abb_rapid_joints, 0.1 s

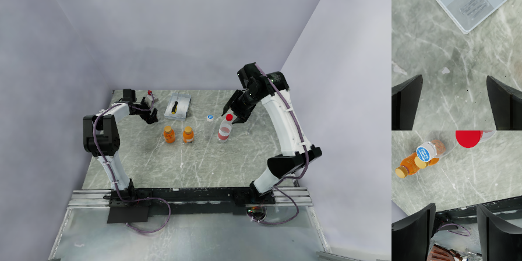R joints 20 96 118 -92 -4 55, 281 -159 300, 31 17 -94, -52 -79 -32, 49. L joints 1 115 79 -23 36 43, 467 242 66, 46 -58 -68, -78 -62 1, 79. Camera -124 8 855, 52 -3 -85, -2 -100 2
T_ROB_R: MoveAbsJ [20.3,95.6,117.8,-92.2,-3.7,55.3], vmax, fine, tool0;
T_ROB_R: g_MoveTo 49.5;
T_ROB_L: MoveAbsJ [1.5,114.7,79.5,-23.4,36.3,43.1], vmax, fine, tool0;
T_ROB_L: g_MoveTo 79.2;

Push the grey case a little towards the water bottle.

T_ROB_R: g_MoveTo 49.6;
T_ROB_L: MoveAbsJ [1.8,111.5,78.4,-25.8,39.2,44.2], vmax, fine, tool0;
T_ROB_L: g_MoveTo 79.9;
